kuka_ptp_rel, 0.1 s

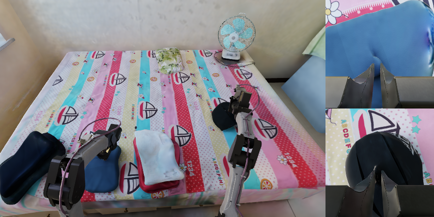R joints -24 147 135 -19 -9 -5, 637 -530 125, 84 -19 -50, -22 -97 0, 10. L joints -14 112 80 -58 -43 -87, 371 282 70, 17 67 -73, 96 -27 -2, 10. Camera -58 -37 894, 68 -4 -73, -7 -100 -1

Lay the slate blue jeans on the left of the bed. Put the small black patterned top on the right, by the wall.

R: PTP_REL {A1 -0.08, A2 1.75, A3 -0.14, A4 1.48, A5 0.54, A6 0.20}
R: GRIP(0.0)
L: PTP_REL {A1 0.27, A2 -0.02, A3 -1.46, A4 2.09, A5 -0.11, A6 0.46}
L: GRIP(0.0)
